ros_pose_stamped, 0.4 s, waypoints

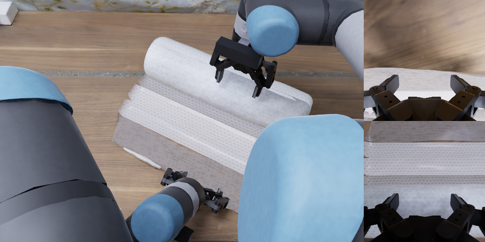R 617 -128 140, -14 7 -99, 48 88 0, 85. L 424 -46 12, 55 -30 -78, 48 88 -1, 85. Camera 109 -3 790, 53 1 -85, 1 -100 0
right_pose: {position: {x: 0.6169, y: -0.1280, z: 0.1401}, orientation: {x: -0.246, y: -0.966, z: -0.018, w: 0.076}}
right_gripper: {position: 0.0849}
left_pose: {position: {x: 0.4236, y: -0.0459, z: 0.0118}, orientation: {x: 0.232, y: 0.915, z: -0.084, w: 0.320}}
left_gripper: {position: 0.0850}

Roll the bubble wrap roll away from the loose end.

right_pose: {position: {x: 0.5896, y: -0.1121, z: 0.1232}, orientation: {x: -0.247, y: -0.968, z: -0.011, w: 0.042}}
left_gripper: {position: 0.0849}
